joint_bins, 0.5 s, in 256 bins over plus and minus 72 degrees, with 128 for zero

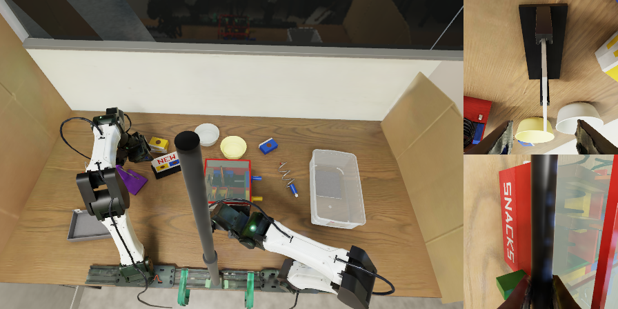R joints 63 65 51 -50 25 -37, 187 -52 160, 55 14 -83, 83 2 55, 14. L joints 15 117 108 -76 25 -100, 418 291 157, 18 -38 -91, 90 43 0, 44. Camera -112 -36 1008, 54 0 -84, 3 -100 2

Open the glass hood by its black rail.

118 133 151 117 126 117 0 128 128 128 128 128 128 124
